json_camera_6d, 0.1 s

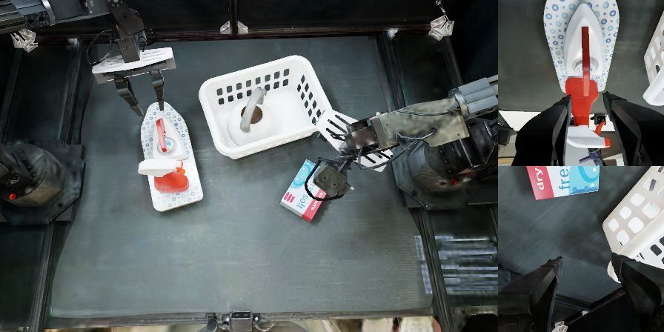R 192 -52 715, -6 2 100, -82 -57 -4, 49. L -207 -119 697, 11 70 70, 96 -25 10, 34. Camera 773, 1 -34 -94
{"right": {"position": [0.192, -0.052, 0.715], "rotation": [-0.573, 0.818, -0.049, -0.818, -0.574, -0.039], "gripper": 0.049}, "left": {"position": [-0.207, -0.119, 0.697], "rotation": [-0.245, -0.667, 0.704, 0.964, -0.248, 0.101], "gripper": 0.034}}

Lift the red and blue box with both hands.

{"right": {"position": [0.195, -0.038, 0.751], "rotation": [-0.564, 0.825, -0.038, -0.824, -0.565, -0.035], "gripper": 0.049}, "left": {"position": [-0.207, -0.120, 0.697], "rotation": [-0.245, -0.667, 0.704, 0.964, -0.248, 0.100], "gripper": 0.034}}
